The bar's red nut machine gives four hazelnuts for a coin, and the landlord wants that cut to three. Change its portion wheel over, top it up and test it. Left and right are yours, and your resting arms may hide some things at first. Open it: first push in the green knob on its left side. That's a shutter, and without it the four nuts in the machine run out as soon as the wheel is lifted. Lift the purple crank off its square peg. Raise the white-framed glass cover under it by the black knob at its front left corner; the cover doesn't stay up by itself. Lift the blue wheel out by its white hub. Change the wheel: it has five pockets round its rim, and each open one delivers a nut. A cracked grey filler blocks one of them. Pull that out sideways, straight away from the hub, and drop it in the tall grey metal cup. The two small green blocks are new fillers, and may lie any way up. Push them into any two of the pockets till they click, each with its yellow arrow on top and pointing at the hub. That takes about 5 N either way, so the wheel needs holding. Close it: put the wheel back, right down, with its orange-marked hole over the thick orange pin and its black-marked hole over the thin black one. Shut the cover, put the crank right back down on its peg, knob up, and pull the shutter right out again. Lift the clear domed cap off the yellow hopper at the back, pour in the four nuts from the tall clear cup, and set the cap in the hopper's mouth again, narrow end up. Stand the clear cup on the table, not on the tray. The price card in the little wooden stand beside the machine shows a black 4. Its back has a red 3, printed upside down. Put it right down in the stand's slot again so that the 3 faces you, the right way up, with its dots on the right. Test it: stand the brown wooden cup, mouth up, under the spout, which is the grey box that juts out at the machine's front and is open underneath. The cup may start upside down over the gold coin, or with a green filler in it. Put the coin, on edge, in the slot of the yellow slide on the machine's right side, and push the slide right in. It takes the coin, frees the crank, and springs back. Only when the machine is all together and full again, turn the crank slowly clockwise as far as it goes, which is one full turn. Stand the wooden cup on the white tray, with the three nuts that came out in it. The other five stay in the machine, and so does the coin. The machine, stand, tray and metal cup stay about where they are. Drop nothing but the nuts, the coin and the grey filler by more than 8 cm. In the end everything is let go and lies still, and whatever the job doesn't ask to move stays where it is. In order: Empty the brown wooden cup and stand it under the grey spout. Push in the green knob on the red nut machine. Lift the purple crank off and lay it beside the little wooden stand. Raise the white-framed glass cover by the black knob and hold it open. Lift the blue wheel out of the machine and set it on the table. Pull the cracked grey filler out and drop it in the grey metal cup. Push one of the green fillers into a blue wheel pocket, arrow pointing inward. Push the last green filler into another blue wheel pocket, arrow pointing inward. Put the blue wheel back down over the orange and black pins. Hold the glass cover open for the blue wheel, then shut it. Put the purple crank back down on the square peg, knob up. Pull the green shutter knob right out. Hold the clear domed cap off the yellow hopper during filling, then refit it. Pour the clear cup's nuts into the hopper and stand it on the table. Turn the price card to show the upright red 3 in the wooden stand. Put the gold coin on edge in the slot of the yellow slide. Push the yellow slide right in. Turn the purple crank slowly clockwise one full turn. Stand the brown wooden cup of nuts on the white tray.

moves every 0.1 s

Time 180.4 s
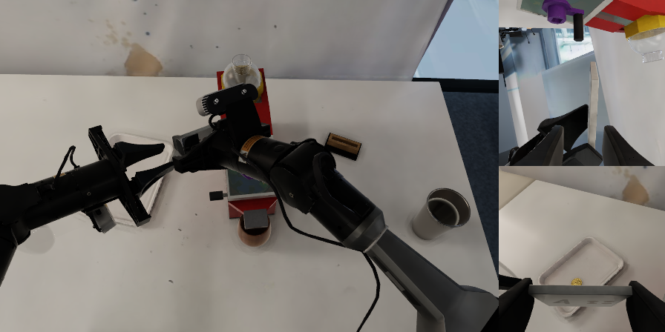C560 R480627337435549559575530559065 L469630329576527559444483581028

L518507522
L509504515
L503501509
L499499505
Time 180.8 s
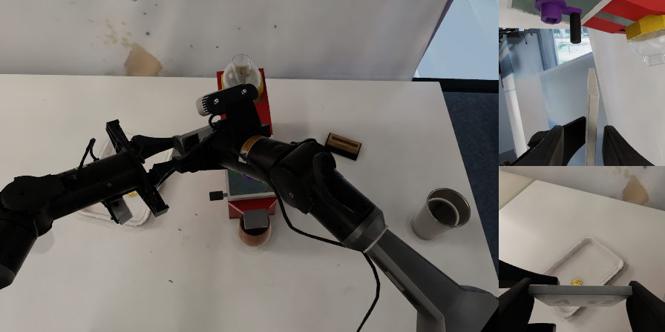C560 R480627337435549559575530559065 L474632334576527560443483580028

L498499504
L498500504
L498500503
L498500502
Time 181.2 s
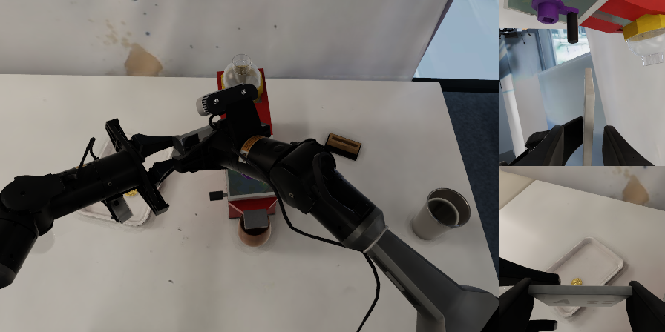C560 R480627337435549559575530559065 L474632335575527560442482580028

hold
hold
hold
hold
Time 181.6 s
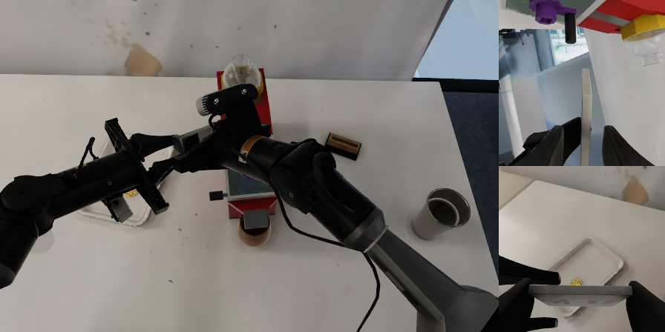C560 R480627337435548559575530559065 L473632335575527561442482579028

L500500500500501500471
L500500500500501500471
L500500500500501500486
L500500500500500499495
